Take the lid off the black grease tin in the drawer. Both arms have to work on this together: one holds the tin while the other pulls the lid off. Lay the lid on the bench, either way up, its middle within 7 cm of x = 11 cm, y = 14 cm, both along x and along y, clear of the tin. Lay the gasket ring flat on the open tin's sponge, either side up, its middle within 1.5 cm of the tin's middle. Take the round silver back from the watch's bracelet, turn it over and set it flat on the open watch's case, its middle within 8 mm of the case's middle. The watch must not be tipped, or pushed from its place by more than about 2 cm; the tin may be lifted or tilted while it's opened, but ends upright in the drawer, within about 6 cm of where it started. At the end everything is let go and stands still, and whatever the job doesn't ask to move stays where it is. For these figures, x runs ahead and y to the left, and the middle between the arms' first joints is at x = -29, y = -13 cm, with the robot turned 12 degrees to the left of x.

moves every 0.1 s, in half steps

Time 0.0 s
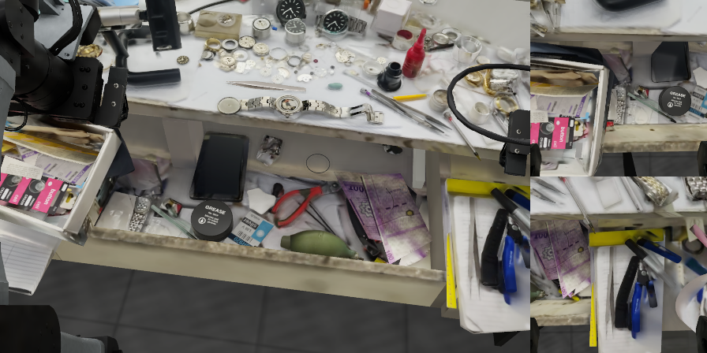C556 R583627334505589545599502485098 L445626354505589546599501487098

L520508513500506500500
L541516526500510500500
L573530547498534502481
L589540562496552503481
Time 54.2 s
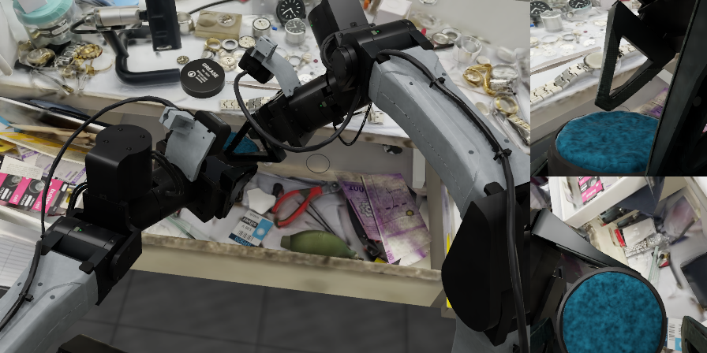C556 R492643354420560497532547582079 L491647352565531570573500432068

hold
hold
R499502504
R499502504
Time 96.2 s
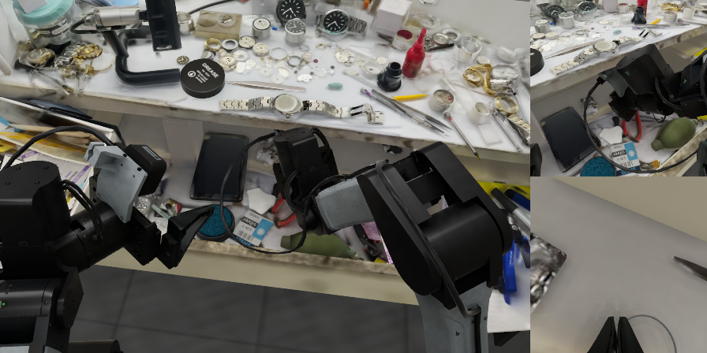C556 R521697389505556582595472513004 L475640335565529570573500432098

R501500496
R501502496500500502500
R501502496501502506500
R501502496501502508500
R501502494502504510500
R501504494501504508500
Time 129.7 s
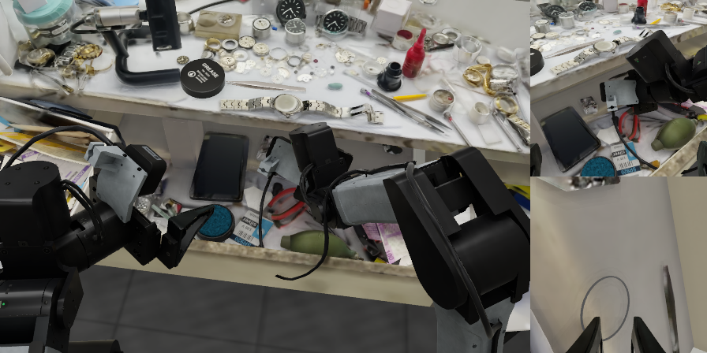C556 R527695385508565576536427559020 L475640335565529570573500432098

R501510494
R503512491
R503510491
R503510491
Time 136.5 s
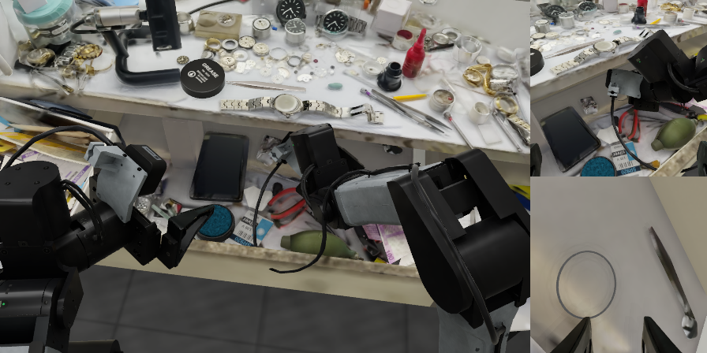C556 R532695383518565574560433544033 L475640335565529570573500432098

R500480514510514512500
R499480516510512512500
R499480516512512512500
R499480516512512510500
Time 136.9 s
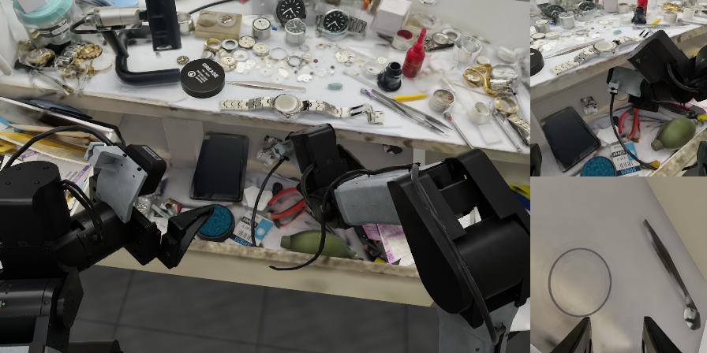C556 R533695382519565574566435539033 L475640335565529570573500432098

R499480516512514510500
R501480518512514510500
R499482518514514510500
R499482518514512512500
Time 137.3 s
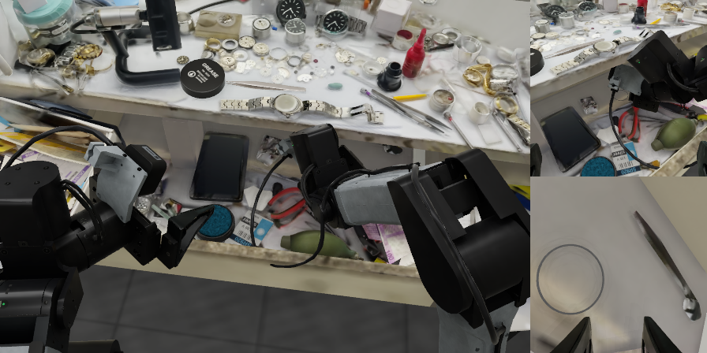C556 R535694382522564573570437534033 L475640335565529570573500432098

R499482520514512512500
R499484520514512512500
R499484520514514512500
R499484520514514510500
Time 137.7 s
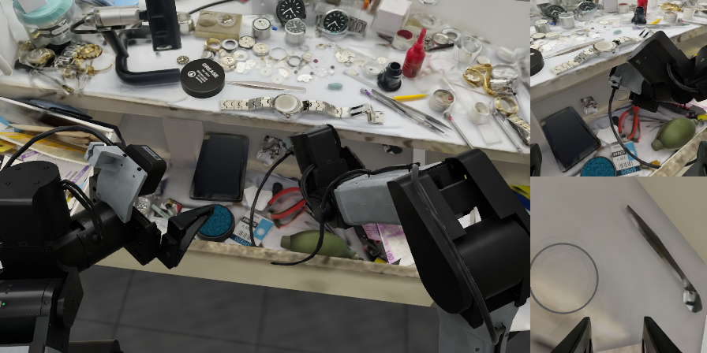C556 R536694382524564573574439529033 L475640335565529570573500432098

R497486521514512510500
R495484521513508508500
R494484523513506506500
R492484524511502506500
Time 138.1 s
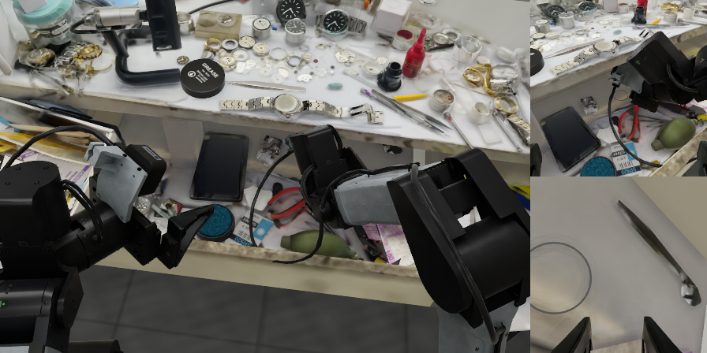C556 R537694382527563573576440524033 L475640335565529570573500432098

R491486522511502504500
R489486520511500504500
R491486518509500505500
R490486516509498505500
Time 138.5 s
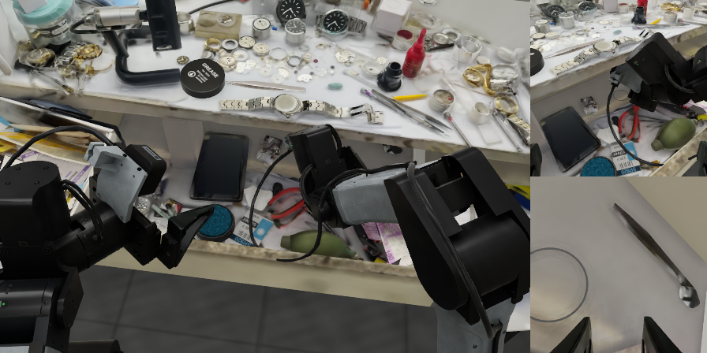C556 R537694383527562573576439523033 L475640335565529570573500432098

R490486514507498505500
R492486512507498505500
R491486510505498503500
R491486510505498503500
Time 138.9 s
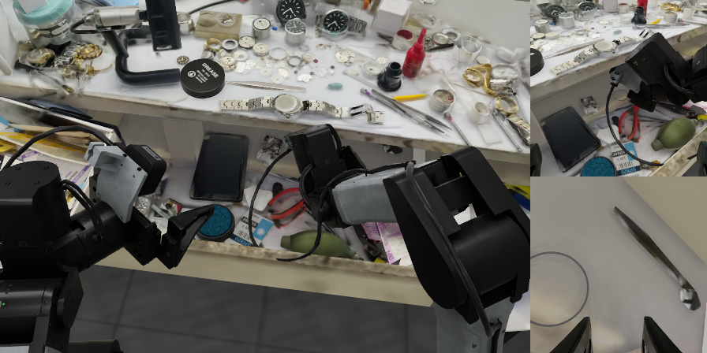C556 R537694383527562574576440522033 L475640335565529570573500432098

R493486509
R495488507
R497488507
R497490507
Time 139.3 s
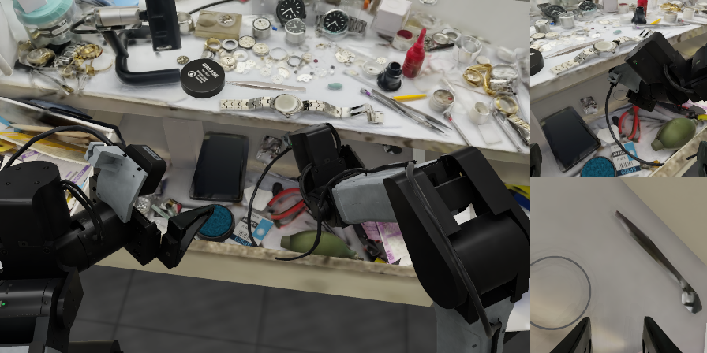C556 R536694383526562574577440523033 L475640335565529570573500432098

R499490504
R499492504
R500494502
R500496500
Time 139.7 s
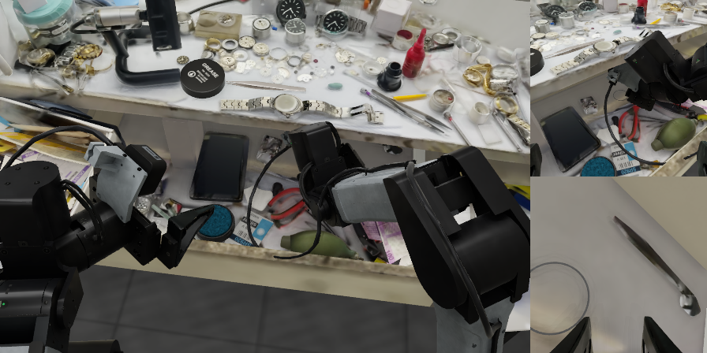C556 R536694384526561575577440522033 L475640335565529570573500432098

R500496500
R500496500
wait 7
R500502500
R500508500500498500500
R498512500500494498500
R498518500498492498500
R498522498496492499500
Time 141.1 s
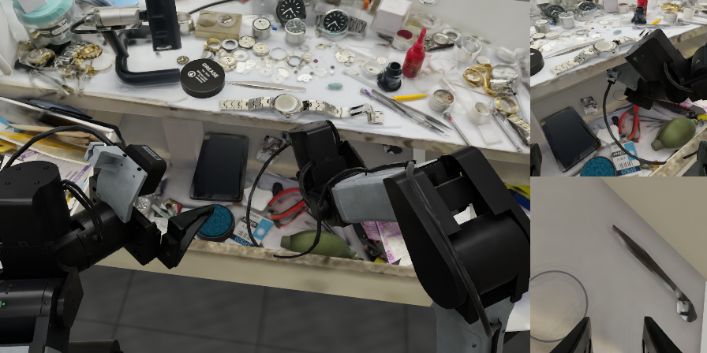C556 R535692385524559577576440522033 L475640335565529570573500432098

R497526496495490497500
R499528496493490497500
R499530494493490497500
R501534492491490497500
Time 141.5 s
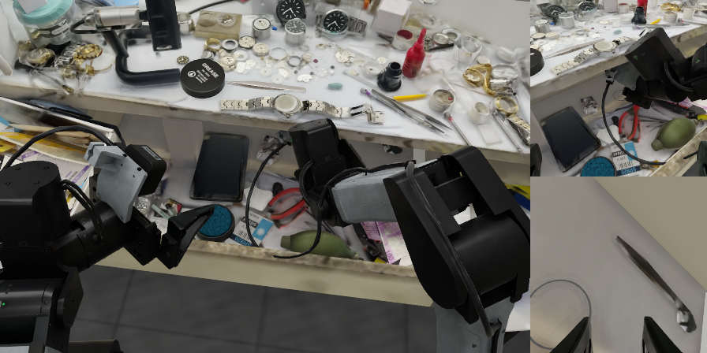C556 R534692386522559578575439525033 L475640335565529570573500432098

R501534492493490497500
R501534492493490497500
R499534492493490497500
R499534494491490497500
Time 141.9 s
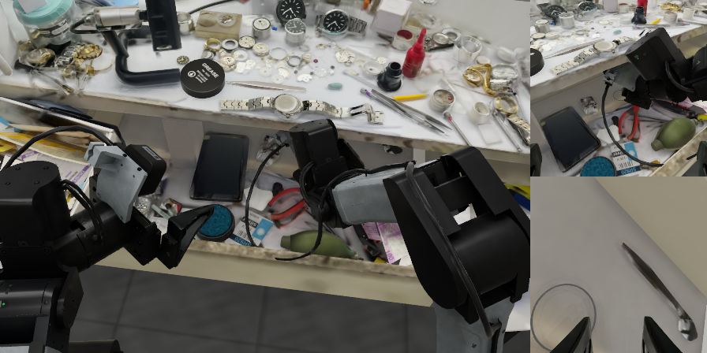C556 R532691387518558579573438528033 L475640335565529570573500432098

R501534494491490497500
R501534494491490497500
R501534494493490497500
R503534495493490497500
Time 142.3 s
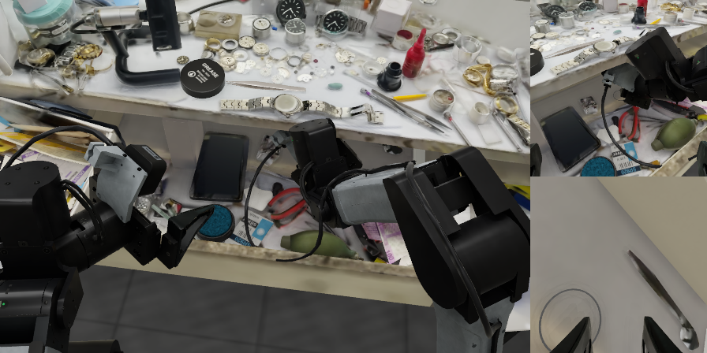C556 R530691387515558580571437532033 L475640335565529570573500432098

R503536495493490497500
R505536495491492497500
R505536493492492499500
R507536491492494499500
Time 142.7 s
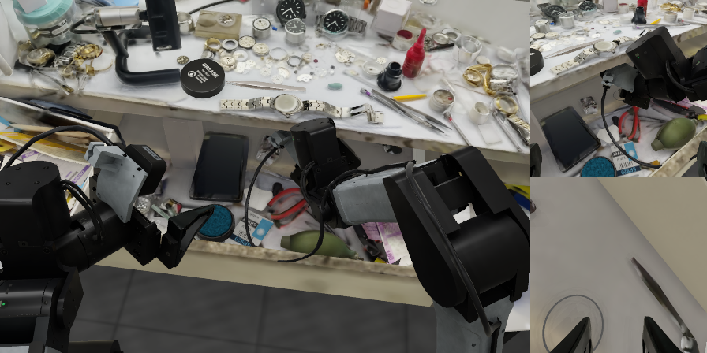C556 R530691388513558581569437534033 L475640335565529570573500432098

R511536490492496499500
R511536490492498499500
R511536490492500499500
R512536490492500499500
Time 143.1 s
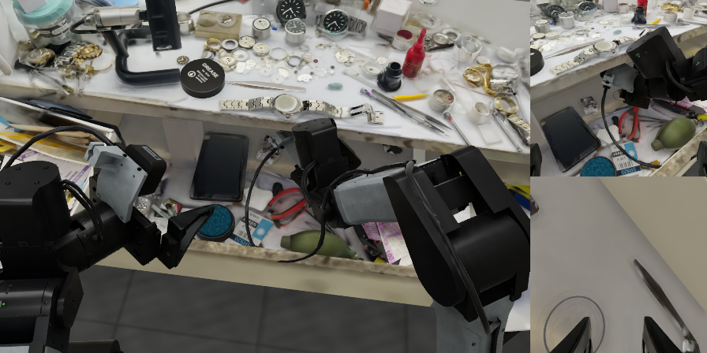C556 R530692388511558581569437536033 L475640335565529570573500432098

R512534490492500499500
R509524490
R503512495
R503510495
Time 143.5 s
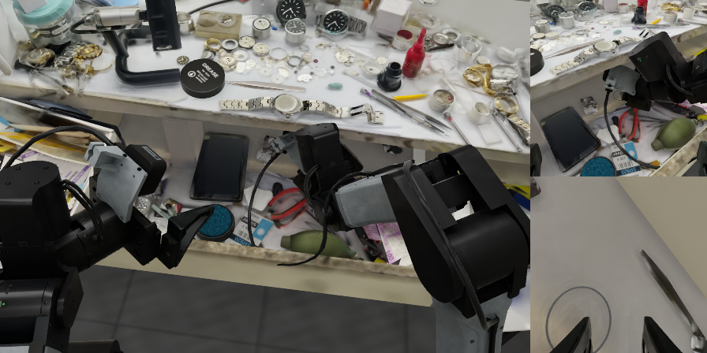C556 R530694387511559580569438537033 L475640335565529570573500432098

R503510495
R503510495
R503510495
R503510495
R503510495
R503510495
R503508495
R503508495
R503508495
R501508496
R501508496
R502498498499498494500
R500486498500494490500
R499486496497492484487
R499486496497492482487
R499486496496492478493
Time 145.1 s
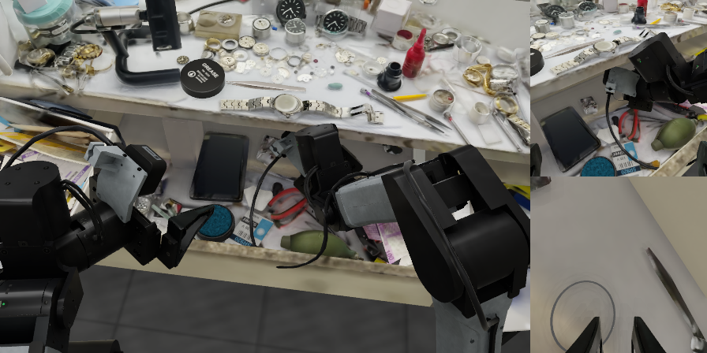C556 R530695387511560579565436540021 L475640335565529570573500432098

R498480500500492478500
R496480499498492476500
R496482499498494474500
R498482498498494474500
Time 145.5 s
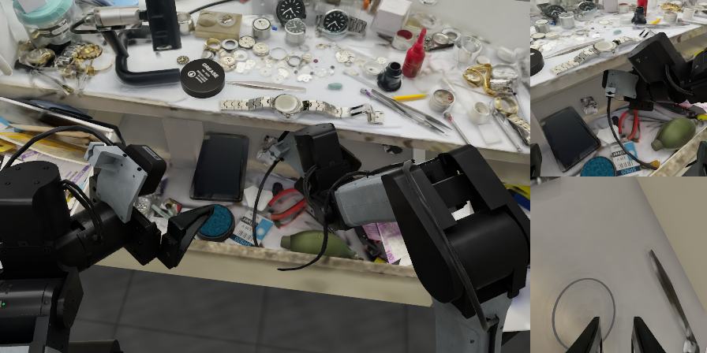C556 R530695387512561578558432545021 L475640335565529570573500432098

R500484498497496472500
R500484498497496472500
R498484498497494472500
R498486498497494472500
